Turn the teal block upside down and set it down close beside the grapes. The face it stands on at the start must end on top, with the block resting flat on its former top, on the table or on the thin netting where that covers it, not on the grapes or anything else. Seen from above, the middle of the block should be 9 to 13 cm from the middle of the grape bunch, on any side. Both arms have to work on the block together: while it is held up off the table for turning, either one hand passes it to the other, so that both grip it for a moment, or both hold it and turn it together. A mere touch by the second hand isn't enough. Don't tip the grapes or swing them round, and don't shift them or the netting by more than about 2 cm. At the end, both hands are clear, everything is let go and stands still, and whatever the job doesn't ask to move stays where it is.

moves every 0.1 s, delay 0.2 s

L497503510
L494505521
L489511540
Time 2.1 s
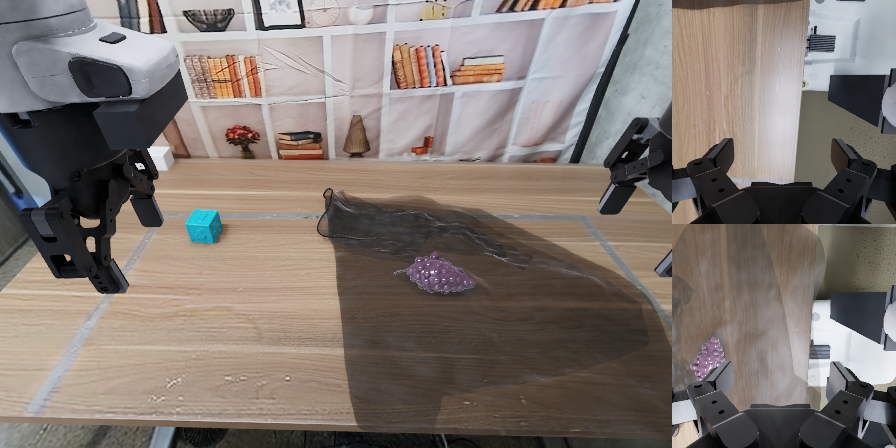C540 R578564310499600500499500400085e578478192 L452564307502600499503499400085e454478190

L483517557499501500500
L477524574497502500500
L473530585496503501500
L471534592495504502500
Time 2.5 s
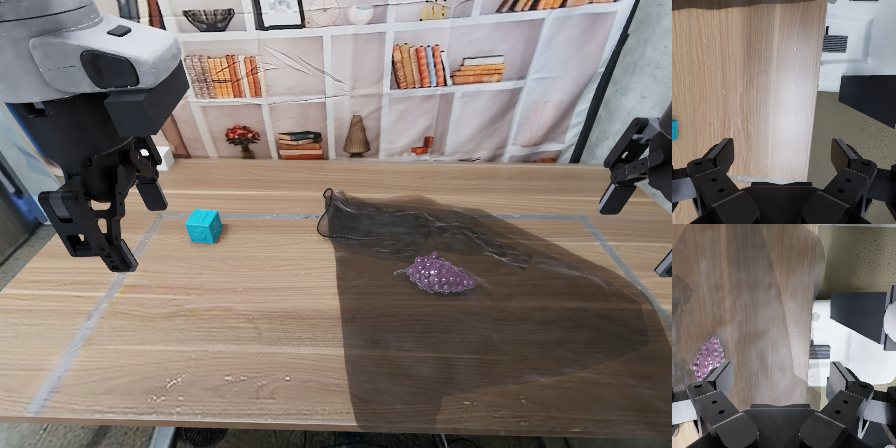C540 R578564310499600500499500400085e578478192 L450565317502600503504503400085e453475198

L470537594495504502500
L471538594496504502500
L471538593497504502500
L472539592498504502500
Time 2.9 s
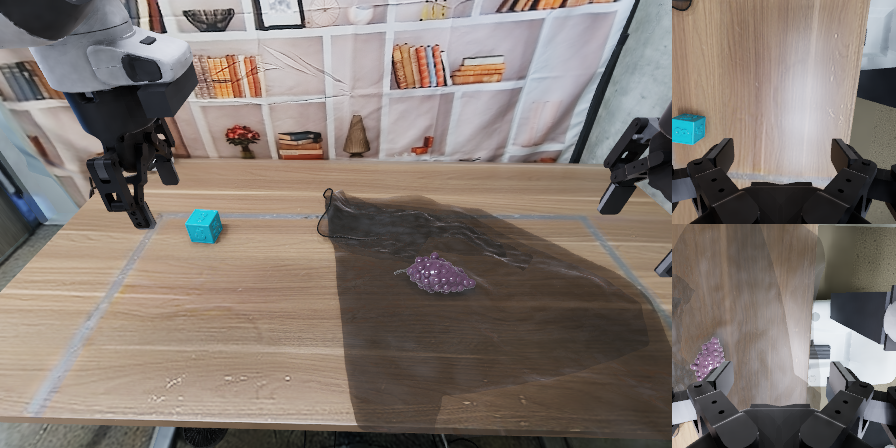C540 R578564310499600500499500400085e578478192 L443572340502600502502502400085e452470226

L473540590498505501500
L474544589498505500500
L475548588499505500500
L477555584499505499500
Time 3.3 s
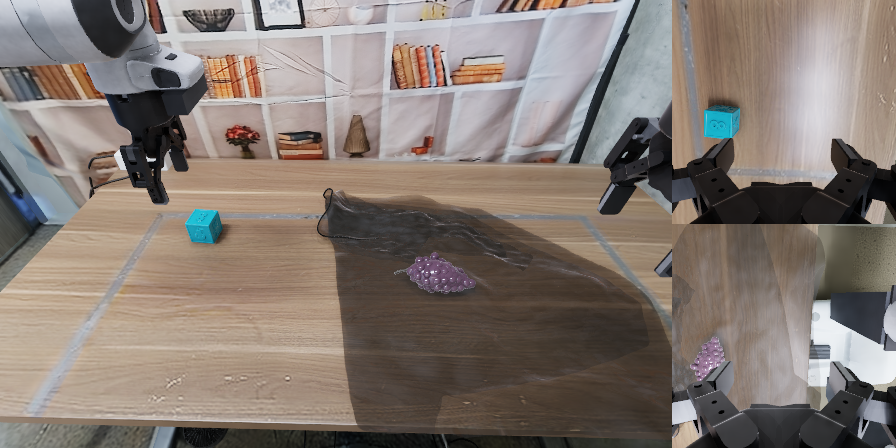C540 R578564310499600500499500400085e578478192 L436582365500600501498501400085e450476254

L479561581499505499500
L483563568499505499500
L487564556500505499500
L493554538500503499500
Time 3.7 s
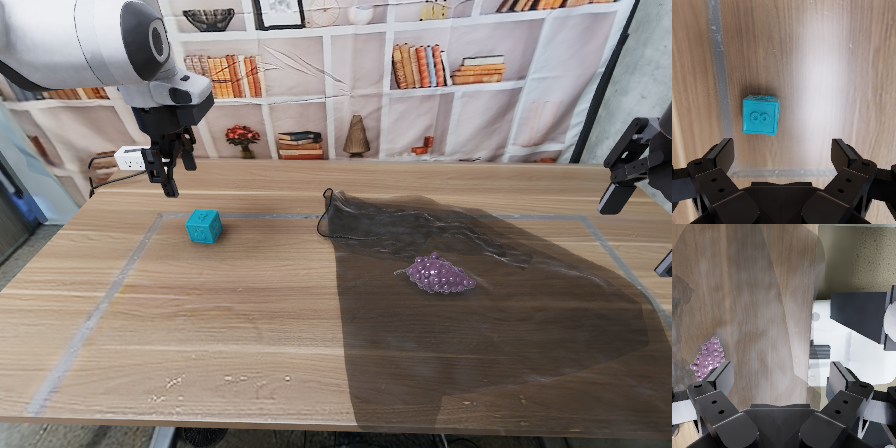C540 R578564310499600500499500400085e578478192 L429596387499600500494500400085e448489276

L497543525
L499525515
L500511510501501497500
L501503507501501497500
